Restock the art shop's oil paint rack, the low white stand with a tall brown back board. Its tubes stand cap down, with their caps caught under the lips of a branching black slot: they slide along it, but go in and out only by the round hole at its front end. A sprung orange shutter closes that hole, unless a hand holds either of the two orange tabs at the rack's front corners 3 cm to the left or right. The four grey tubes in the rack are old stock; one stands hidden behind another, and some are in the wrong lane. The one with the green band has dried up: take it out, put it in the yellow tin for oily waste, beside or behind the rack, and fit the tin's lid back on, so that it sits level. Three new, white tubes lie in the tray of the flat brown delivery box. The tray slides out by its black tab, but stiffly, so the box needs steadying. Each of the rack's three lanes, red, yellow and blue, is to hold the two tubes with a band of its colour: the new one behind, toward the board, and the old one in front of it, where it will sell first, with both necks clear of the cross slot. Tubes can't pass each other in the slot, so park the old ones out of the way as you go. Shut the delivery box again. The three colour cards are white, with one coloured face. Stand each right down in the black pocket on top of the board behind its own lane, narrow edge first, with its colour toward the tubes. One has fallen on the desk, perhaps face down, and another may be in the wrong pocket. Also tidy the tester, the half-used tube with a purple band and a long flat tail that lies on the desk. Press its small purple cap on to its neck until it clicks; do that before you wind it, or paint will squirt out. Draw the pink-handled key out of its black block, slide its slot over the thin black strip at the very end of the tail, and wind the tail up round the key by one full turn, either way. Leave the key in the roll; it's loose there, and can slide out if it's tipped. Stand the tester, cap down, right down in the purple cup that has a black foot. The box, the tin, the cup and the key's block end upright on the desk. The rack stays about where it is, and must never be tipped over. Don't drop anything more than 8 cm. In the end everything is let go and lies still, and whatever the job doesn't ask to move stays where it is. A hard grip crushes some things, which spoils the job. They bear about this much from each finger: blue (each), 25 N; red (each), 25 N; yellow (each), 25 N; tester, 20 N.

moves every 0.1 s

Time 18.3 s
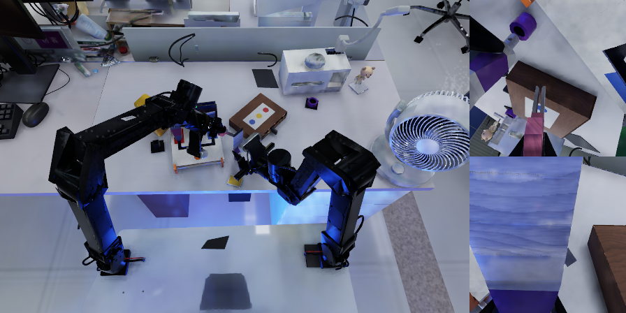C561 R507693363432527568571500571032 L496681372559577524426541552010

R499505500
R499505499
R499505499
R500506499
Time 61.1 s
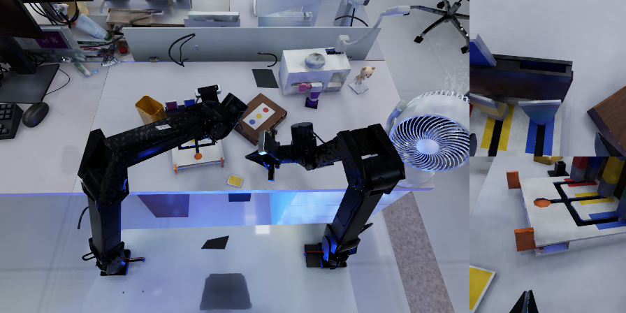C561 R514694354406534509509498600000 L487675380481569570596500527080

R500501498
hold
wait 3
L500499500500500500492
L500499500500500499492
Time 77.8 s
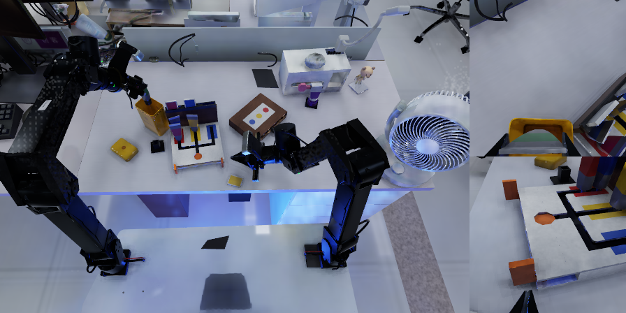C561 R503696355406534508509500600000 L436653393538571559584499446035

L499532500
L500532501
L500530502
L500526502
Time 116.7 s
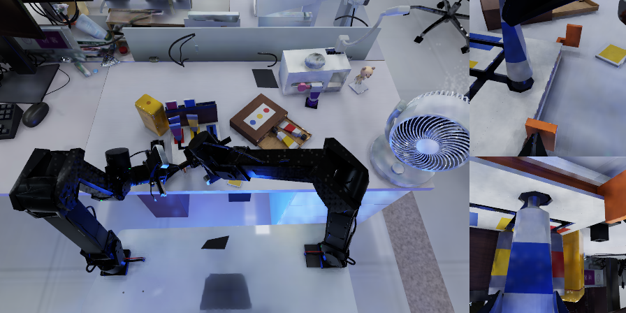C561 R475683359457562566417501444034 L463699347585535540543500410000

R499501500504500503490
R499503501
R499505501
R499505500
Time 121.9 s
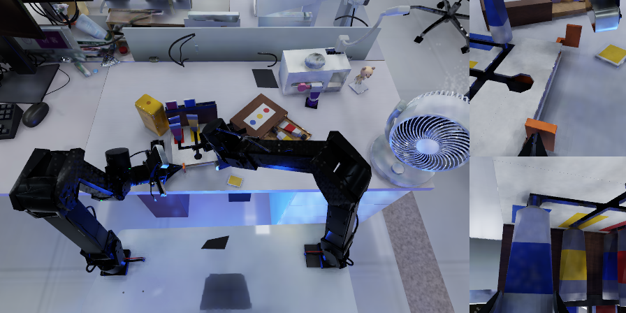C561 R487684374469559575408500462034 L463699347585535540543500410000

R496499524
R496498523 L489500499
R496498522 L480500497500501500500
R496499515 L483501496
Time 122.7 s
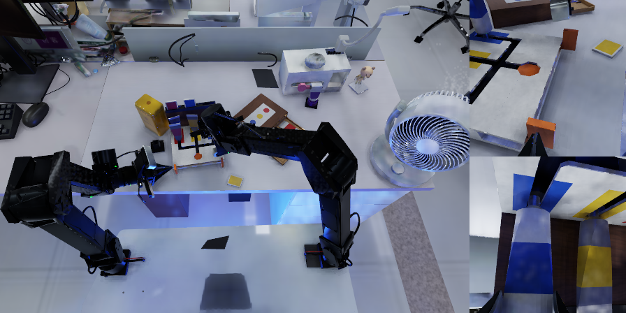C561 R485684385470559575407501462034 L455697345586533539541499409000

R497499507 L490499498
R497498506 L491499499
R498498506 L491499499
R498499506 L491499499
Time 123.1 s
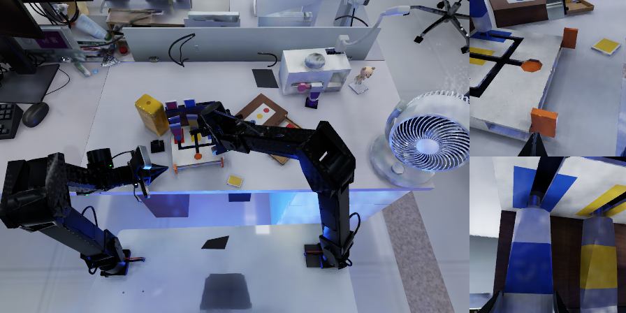C561 R485684386470559575407501462034 L452696345586533539541500409000

R497499506 L492499499
R498498504 L495500499
R498499503 L497501500
R499499502 L498501500
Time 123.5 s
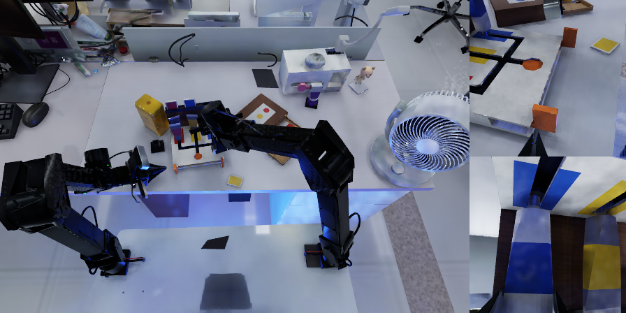C561 R484684387470559575407501462034 L451696344586533538541500409000

R499499502 L497501501
R499499502 L497502500
R499499502 L498502500
R499499502
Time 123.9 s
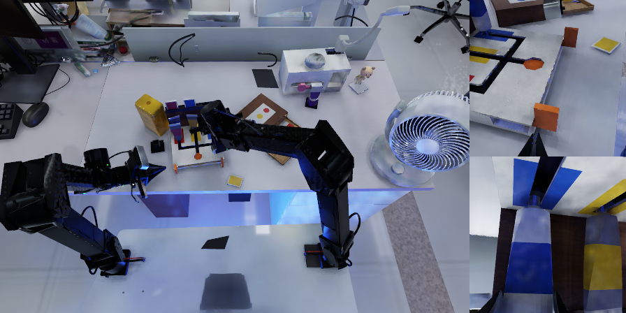C561 R484684387470559575407501462034 L451696344586533539541500409000

hold
hold
hold
hold
hold
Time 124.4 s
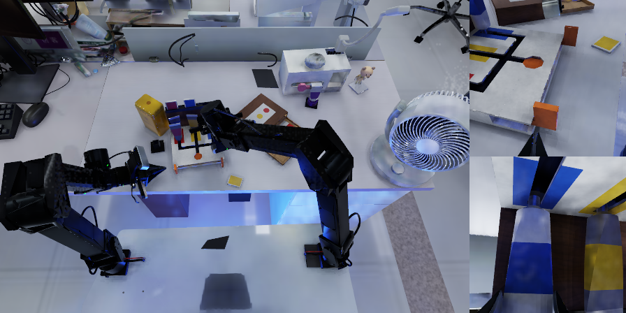C561 R484684388470559575407501463034 L451696344586534539541500409000

hold
hold
R500499500501500501516 L500500500500500500540
R500499500501500501516 L500499500500500500540
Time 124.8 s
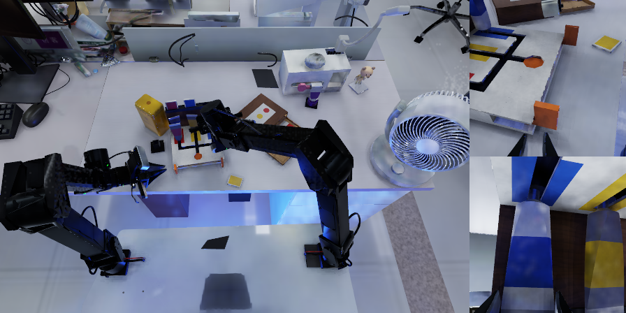C561 R484683388470557576407500463043 L451696344586534539542500409021

R500500499500500500511 L500500501500500500539
R502505496 L500500500500500500519
R502505496 L500500500500500500506
R501504497
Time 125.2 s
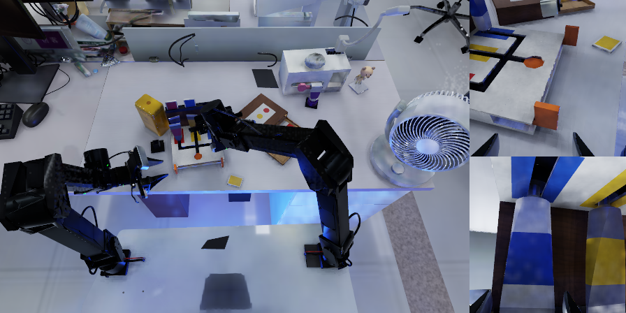C561 R484683388470558576407501463049 L450696344585534539542500409049

R500502498
hold
R504492487
R508483475499500501500
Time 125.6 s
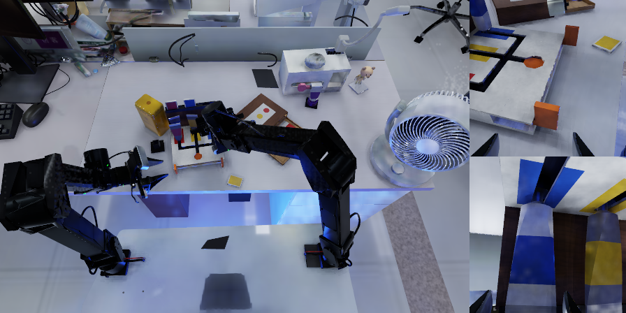C561 R486682385470559575407501462049 L450696344585534539542500409049

R517486475494509510500
R525495482489518518500
R533506489484525523500
R534509492483527526500
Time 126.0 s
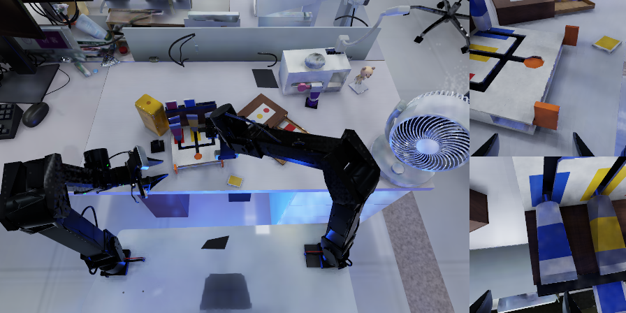C561 R495679379473563573404477484049 L450696344585534539542500409049

R535510492483527528500
R535511491482526528500
R535511490482526528500 L501498503495498503500
R536511490483526528500 L502497506490495507500
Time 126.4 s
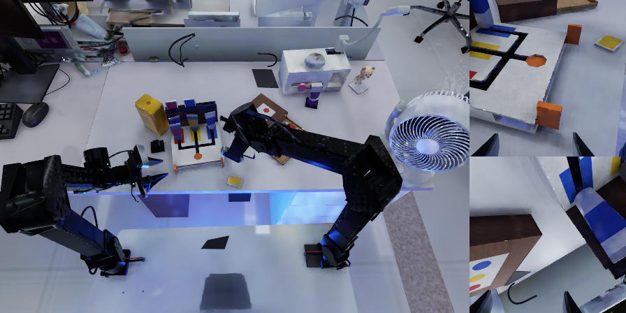C561 R510681376476570567418448524049 L450695345584538539543498410049

R537512490483526528500 L504493511481489513500
R537512490483526528500 L505492514474484517500
R536511490482526528500 L505490517473478518500
R536511489482526528500 L505491517474473519500
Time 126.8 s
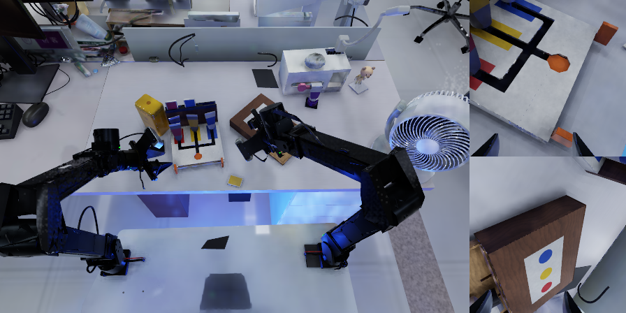C561 R523684374474575561447436556049 L453691351569561539558487419049

R536511488482525528500 L505489519480468518500
R536512488482525528500 L504487521485465517500
R534511489483525528500 L503486523492462514500
R533510489483525529500 L503485524498460513500
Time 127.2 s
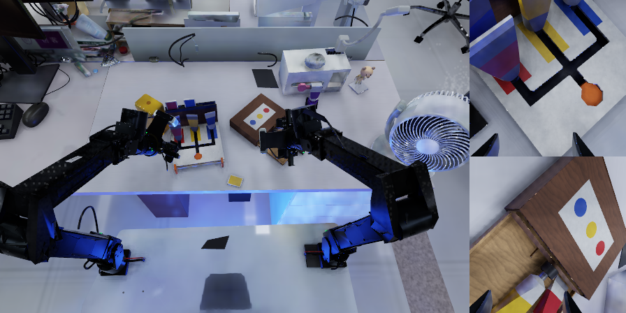C561 R539688371468578554492441580049 L456686359536581546586489451049

R532509489483525529500 L502485523504459509500
R531509489482525529500 L501484524510459506500
R529509489482524529500 L500484523515460502500
R527509489483524529500 L500483523519462500500
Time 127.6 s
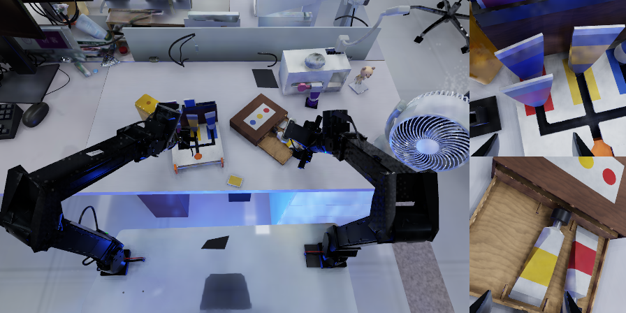C561 R555691368459576550542467585049 L459682367498578563600502500049

R523508490484522527500 L499491523516473498500
R519507492485520525500 L496499524512483498500
R511505494489514519500 L495506523507491499500
R504504495492509513500 L495508522505495500500
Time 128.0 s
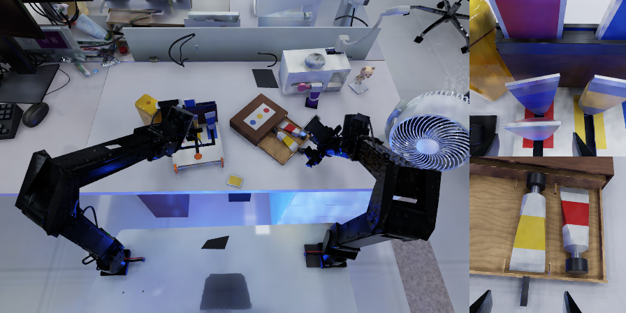C561 R563693366453573549566493574049 L458684374487571569598500519049

R499503496495504508500 L496503515503498500500
R498502497497501505500 L498497508503499500500
R497502498498500504500 L500495504
R497502498498500503500 L500495503
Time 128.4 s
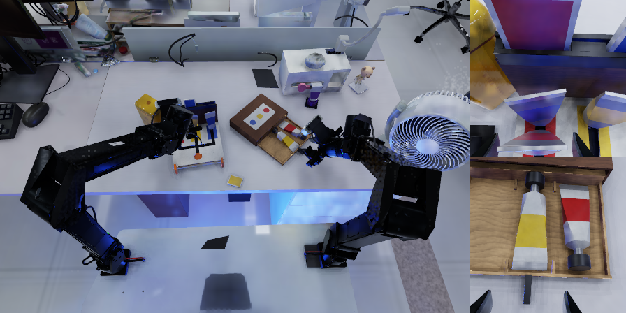C561 R564693366452573549568497573049 L457685377486570570598499520049

R497502498498500503500 L500496503
R497502498498500503500 L500496502
R498501499 L500496502
L499497502
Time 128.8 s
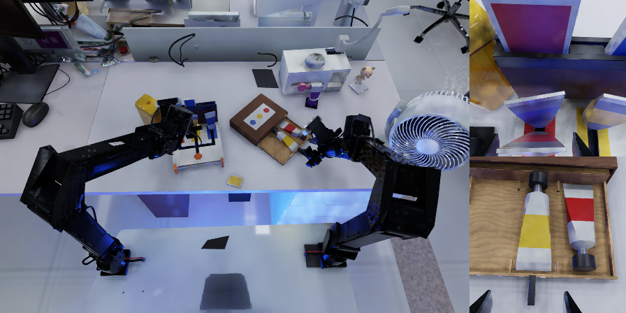C561 R563693365450572547568499573049 L458685377486569571598499520049

L499498501
hold
hold
hold
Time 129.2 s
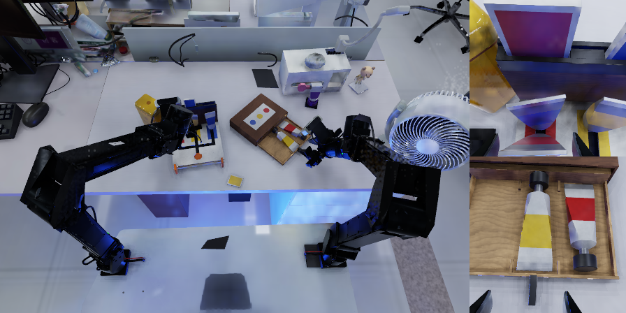C561 R563693365450572547568500573049 L457684377485569571598499521049

hold
L500499500500500500492
L500500500500500500492
L500500500500500500484
L500500500500500500484
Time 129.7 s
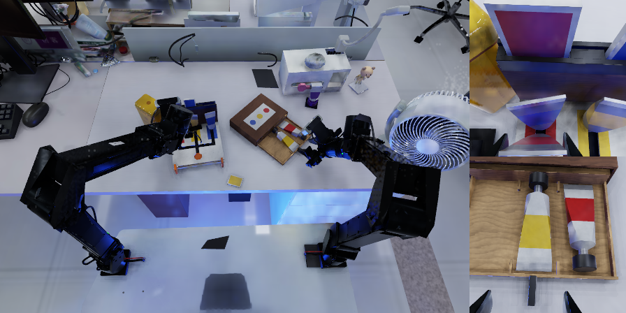C561 R563693365450572547568500573049 L457684377485569571598499521036

L500500500500500500484
L500500500500500500484
L500500500500500500492
L500500500500500500492
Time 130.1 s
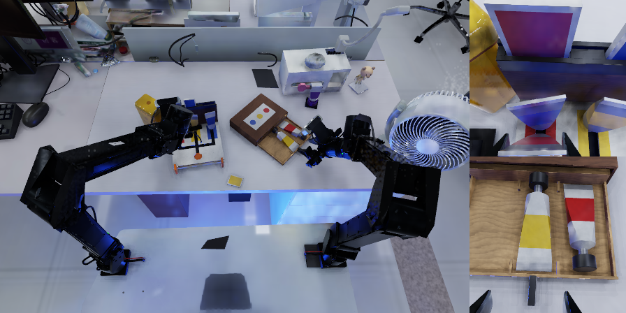C561 R563693365450572547568500573049 L457684377485569571598499521035

L501500493500500500492
L502499486
L502500481500501500490
L501501480
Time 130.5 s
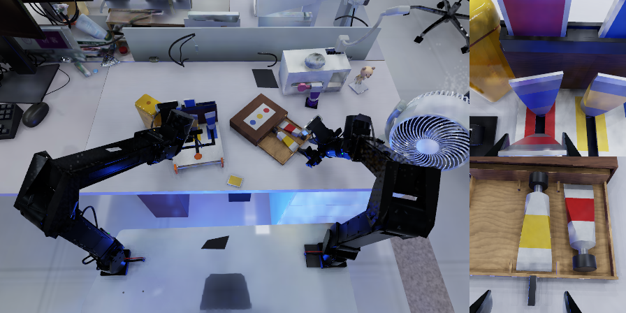C561 R563693365450572547568500573049 L458684372486569571598499519035

L501501480499501500490
L501501480
L500500488
L499500495
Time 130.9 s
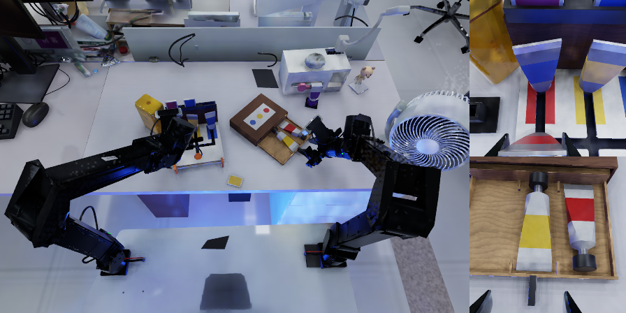C561 R563693365450572547568500573049 L459684367487569571598499518035

L508500500
L517500502
L524500504
L525500504
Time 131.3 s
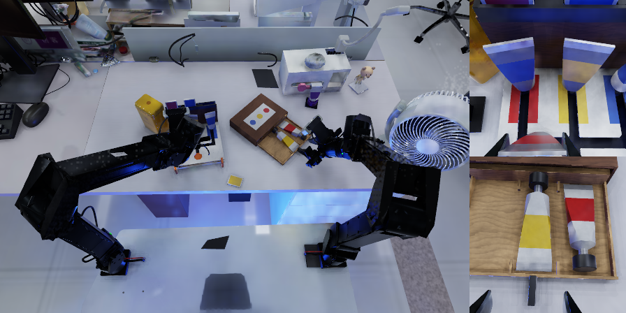C561 R563693365450572547568500573049 L465684368487569571598500518035

L522499505
L521500505
L513500503
L504500501
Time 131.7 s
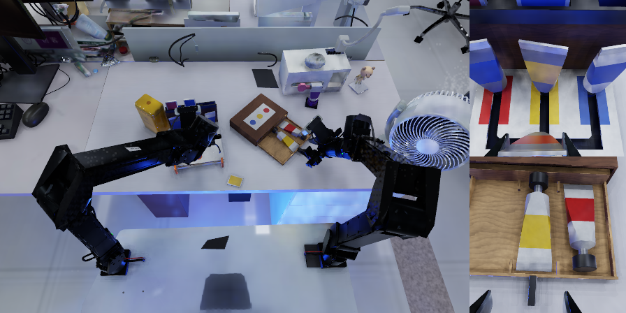C561 R563693365450572547568500573049 L472684369488569571598500518035

L499500508
L498499515
L499500512
L498500511
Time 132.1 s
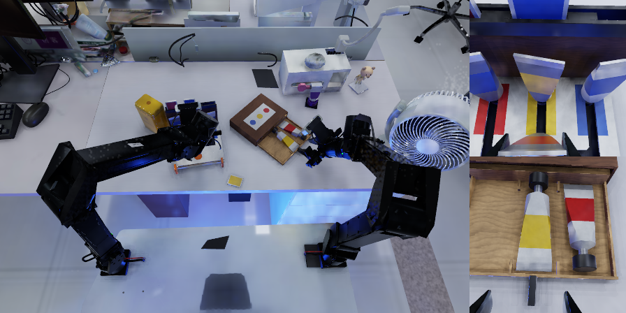C561 R563693365450572547568500573049 L473684373488570571598499518035

L498500512
L498500513
L499500508
L499500507
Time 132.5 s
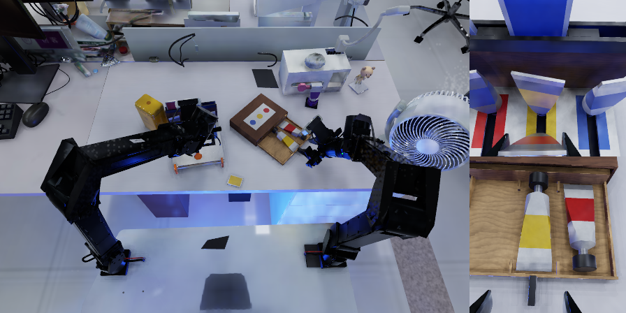C561 R563693365450572547568500573049 L472684376487569571598500518035

L499500508
L499500510
L499500510
L500500508
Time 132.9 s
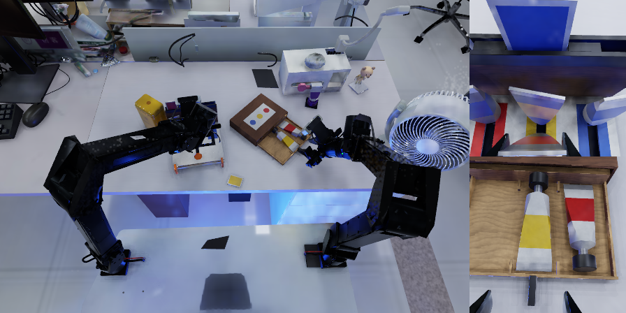C561 R563693365450572547568500573049 L472684379487569571598500518035

L500500505
L500500503
L501500502
L501500502
L500500502
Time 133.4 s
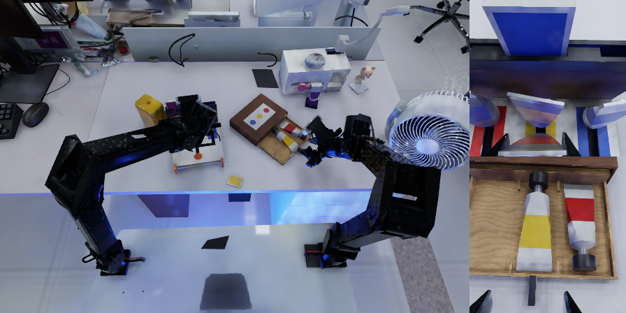C561 R563693365450572547568500573049 L472684379487569571598500518035

hold
hold
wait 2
L500500500500501499516
L500500500500501499516
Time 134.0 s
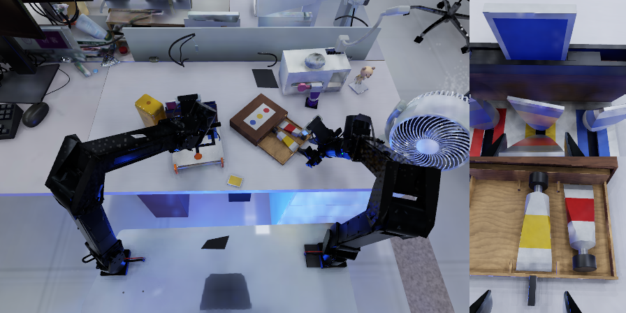C561 R563693365450572547568500573049 L472683380487569571598499518044

L501501500500500500511
L500502498
L499502498
L499501498
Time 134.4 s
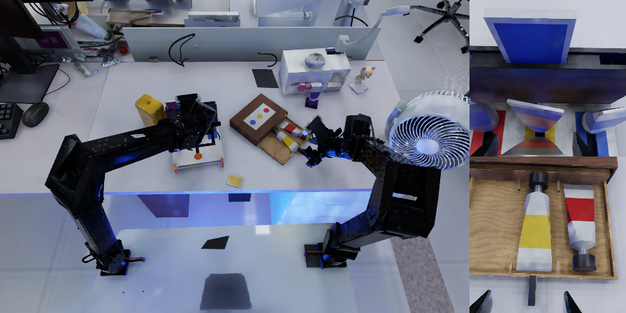C561 R563693365450572547568500573049 L472683380487569571598499518050

L499501499
L501492489
L502482480
L494477484496497499500
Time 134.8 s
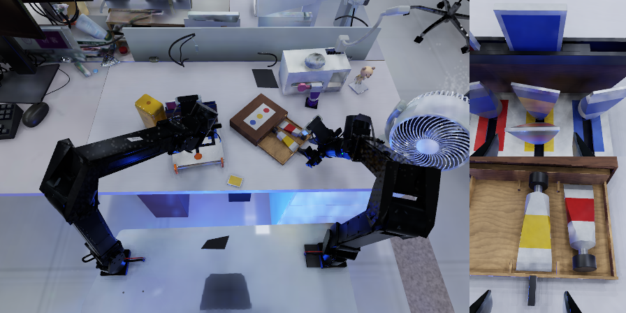C561 R563693365450572547568500573049 L472679376488570571598499518050

L483478493491493498500
L474484503487490497500
L471488508485490497500
L472504510484490497500
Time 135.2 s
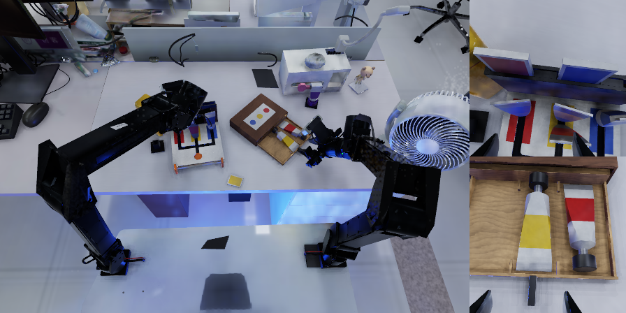C561 R563693365450572547568500573049 L463672378483579559595498530050

L477517507485492498500
L485518504489495498500
L493515505494498498500
L497513506
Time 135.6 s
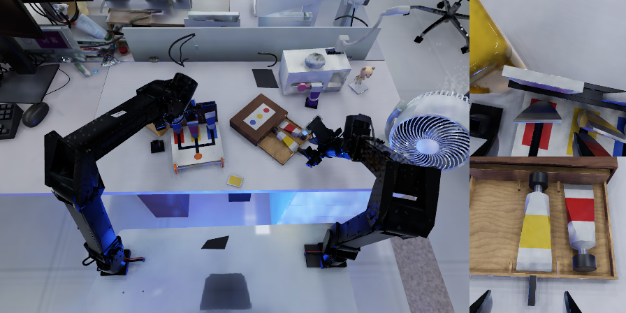C561 R563693365450572547568500573049 L457678380481586548593500537050

L499513507
L500509505
L500508504
L499508504
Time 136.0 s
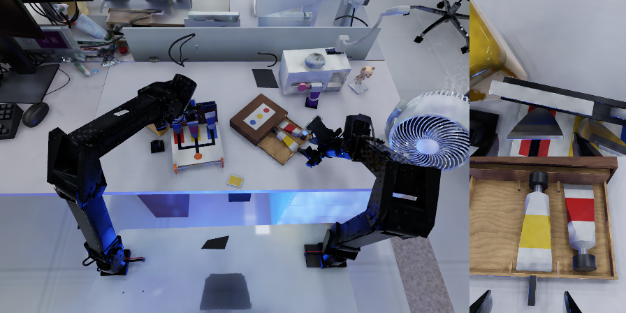C561 R563693365450572547568500573049 L457681382481586548593500537050

L499509504
L500508504
L500508504
L500507504
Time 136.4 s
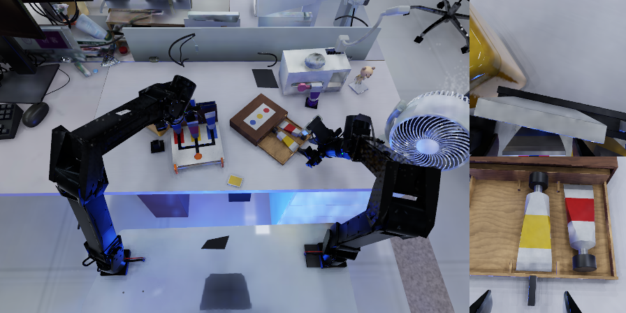C561 R563693365450572547568500573049 L456683383481586547593500537050

L500505502
L501503501
L501502500
L501502500
L501502500
L501502500
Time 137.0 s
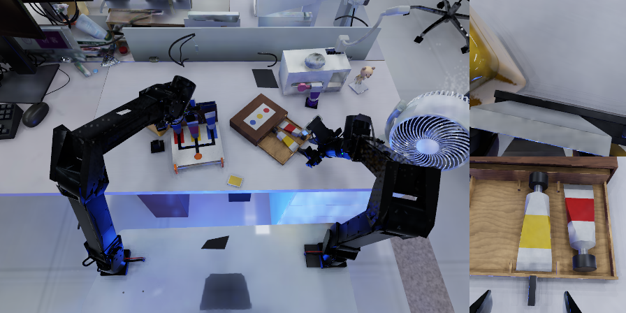C561 R563693365450572547568500573049 L456684384481586547593500537050

hold
hold
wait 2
L500500500500499500492
L500500500500499500492
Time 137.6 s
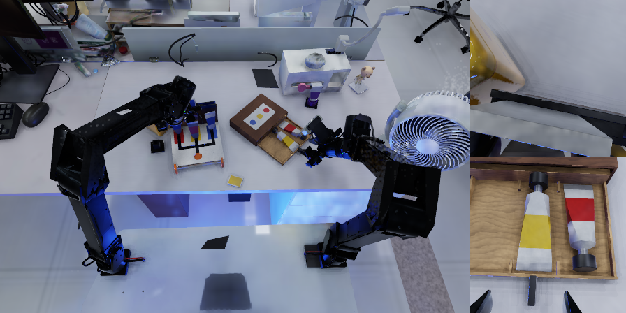C561 R563693365450572547568500573049 L456684384482586547593500537045

L500500500500499500484
L499499500500499500484
L499499500500499500484
L500499500500500500484
